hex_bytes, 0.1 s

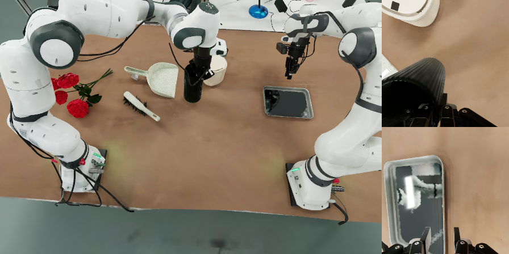R 562 950 804, -4 88 -47, 6 47 88, 37. L 55 802 653, -1 100 -4, 72 -2 -69, 7. Camera 1030, 1 89 45, 100 -1 0

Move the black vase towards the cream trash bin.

80080080080080080090080881381B80A7F980BFFF
